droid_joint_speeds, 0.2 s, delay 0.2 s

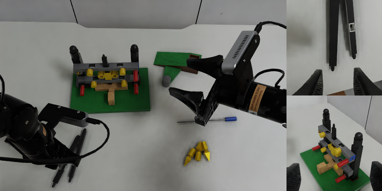R joints 6 83 -31 -73 -53 39, 298 -96 235, 48 83 -28, 87 -50 1, 69. L joints -29 85 -34 -6 45 -9, 164 193 86, -9 -3 -100, -30 -95 5, 29. Camera 11 -14 700, 47 0 -89, 1 -100 0

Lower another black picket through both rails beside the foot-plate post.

[0.00, 0.00, 0.00, 0.00, 0.00, 0.00, 0.30, -0.01, 0.00, 0.03, 0.01, -0.07, -0.01, 0.70]
